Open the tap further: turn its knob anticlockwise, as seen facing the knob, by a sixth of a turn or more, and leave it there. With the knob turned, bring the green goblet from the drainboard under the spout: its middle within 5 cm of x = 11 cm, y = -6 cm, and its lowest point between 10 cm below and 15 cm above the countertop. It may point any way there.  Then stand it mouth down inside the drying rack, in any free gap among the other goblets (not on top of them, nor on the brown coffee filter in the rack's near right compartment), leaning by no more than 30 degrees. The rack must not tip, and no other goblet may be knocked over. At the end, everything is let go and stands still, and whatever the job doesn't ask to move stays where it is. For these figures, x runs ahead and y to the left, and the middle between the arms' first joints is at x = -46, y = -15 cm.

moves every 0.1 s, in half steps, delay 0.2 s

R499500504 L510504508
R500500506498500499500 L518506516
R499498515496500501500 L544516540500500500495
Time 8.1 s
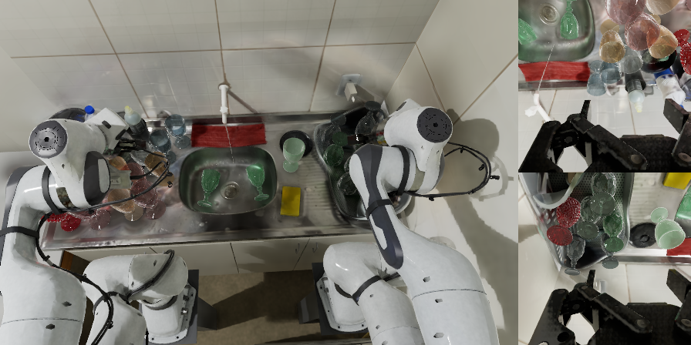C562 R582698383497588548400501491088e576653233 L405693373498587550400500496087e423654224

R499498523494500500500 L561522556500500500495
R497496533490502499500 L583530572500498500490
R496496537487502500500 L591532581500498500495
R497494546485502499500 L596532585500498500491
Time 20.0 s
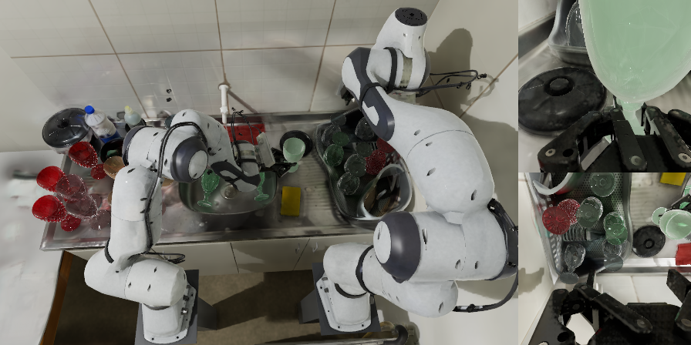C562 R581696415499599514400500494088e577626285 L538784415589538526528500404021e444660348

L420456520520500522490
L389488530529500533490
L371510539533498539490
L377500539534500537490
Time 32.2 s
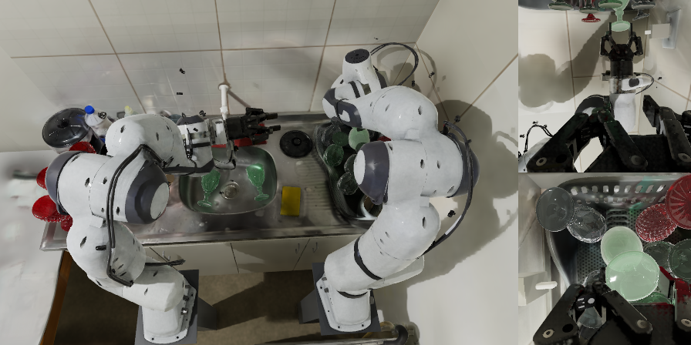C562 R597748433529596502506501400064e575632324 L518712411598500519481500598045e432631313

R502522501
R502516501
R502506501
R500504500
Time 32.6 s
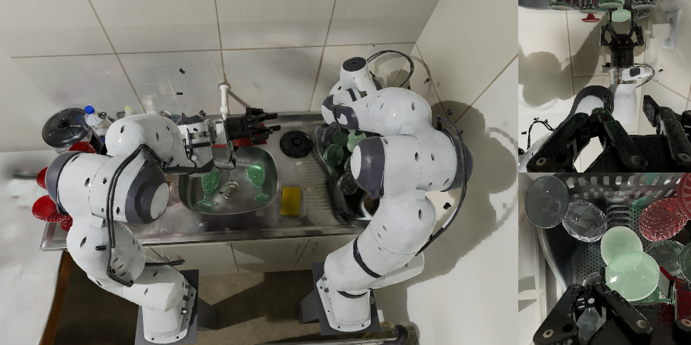C562 R597753433529596502506501400064e575633327 L518712411598500519481500598045e432631313

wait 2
R501508503
R501512503
R501516503
R500514500
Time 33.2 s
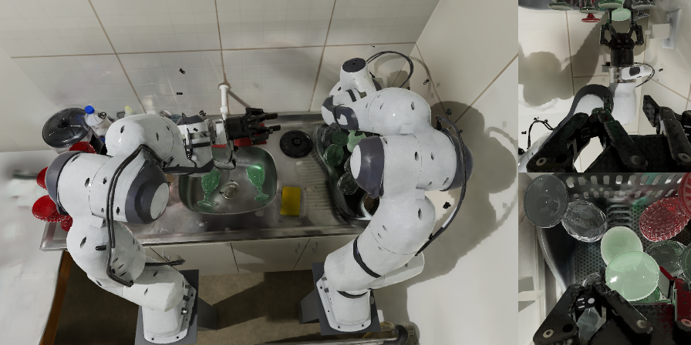C562 R597754433529596503506501400064e574633328 L518712411598500519481500598045e432631313

R500514500502500501490
R502514501
R500518500
R500500500
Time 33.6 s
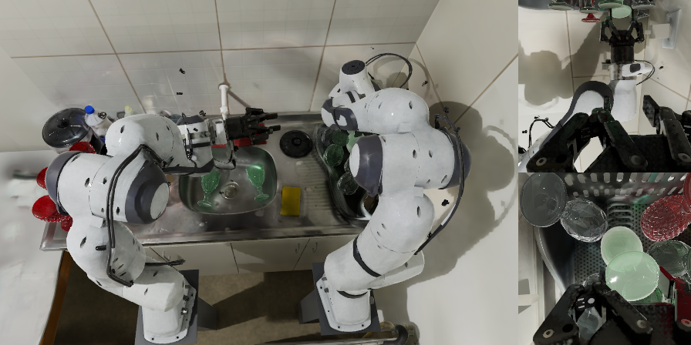C562 R597756434529596503505501400064e574634329 L518712411598500519481500598045e432631312

hold
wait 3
R500500500500500500516
R500500500500500500516
R500500500500500500516
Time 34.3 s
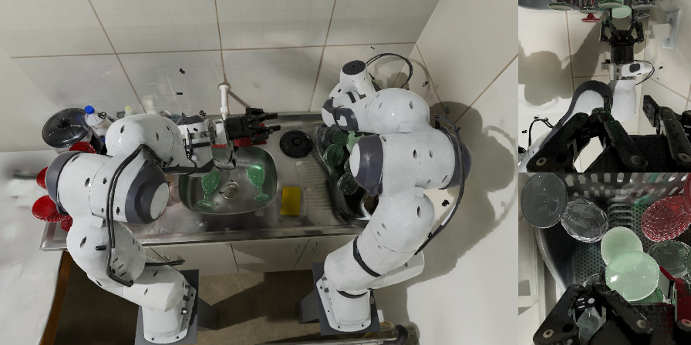C562 R597756434529596503506502400064e574634328 L518712411598500519481500598045e432631312

R501502498500500500510
hold
hold
hold
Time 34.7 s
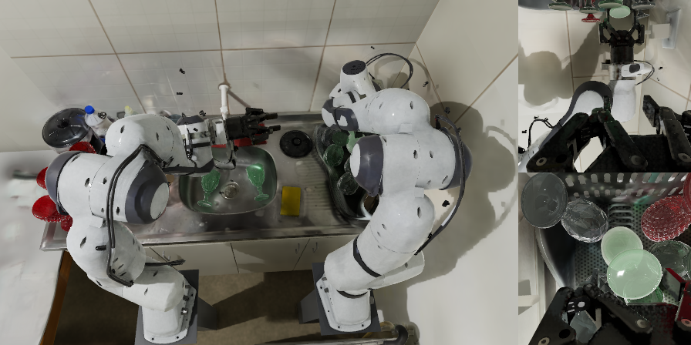C562 R597756433528596503506502400081e575633328 L518712411598500519481500598045e432631312

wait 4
R497492501
R496484501
R488462498
R483446494
R479430495
R479428495
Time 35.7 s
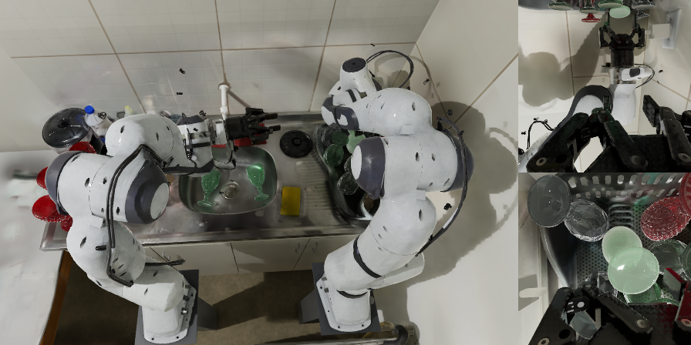C562 R596749434529596504506502400081e575632325 L518712411598500519481500598045e432631312

R480440496
R482452496
R489472496
R492480497
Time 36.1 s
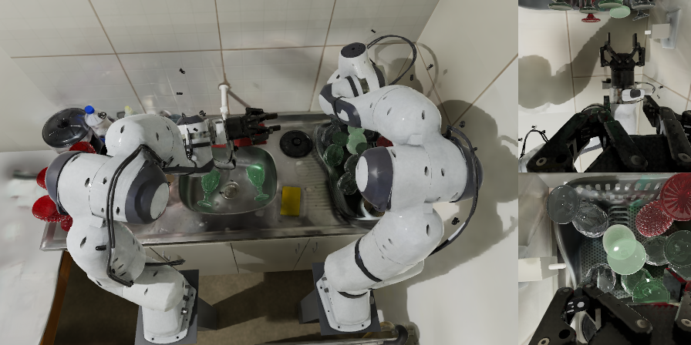C562 R592737433529596504506502400081e575630319 L518712411598500519481500598045e432631312

R495492496
R496496499
hold
hold
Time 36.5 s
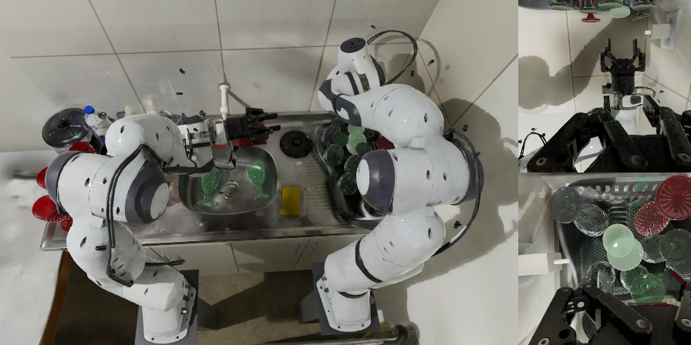C562 R591734433529596504506502400081e575630318 L518712411598500519481500598045e432631312

hold
hold
hold
hold
hold
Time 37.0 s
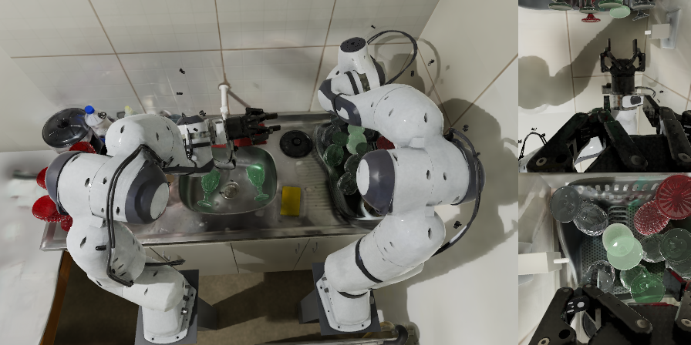C562 R591734433529596503506502400081e575630318 L518712411598500519481500598045e432631312

hold
hold
hold
hold
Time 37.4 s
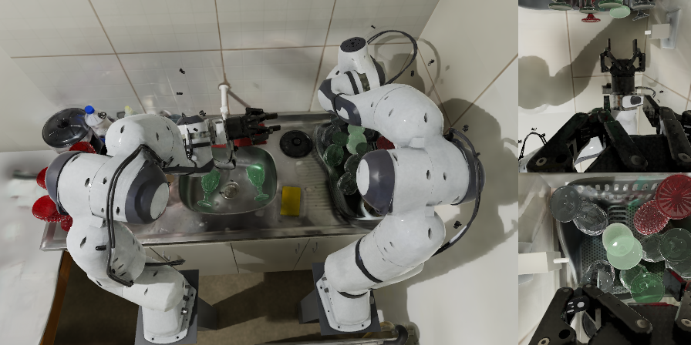C562 R591734433529596503506502400081e575630318 L518712411598500519481500598045e432631312

hold
hold
hold
hold
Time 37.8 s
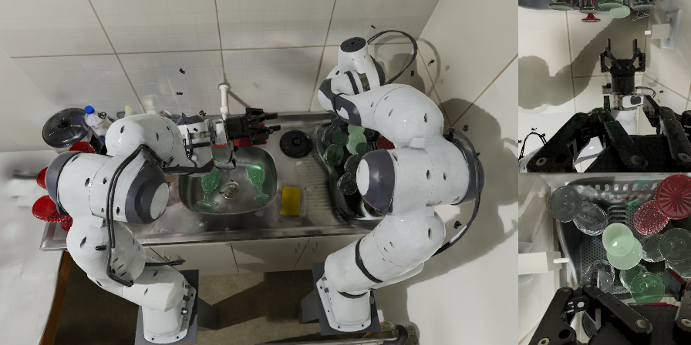C562 R591734433529596503506502400081e575630318 L518712411598500519481500598045e432631312

done
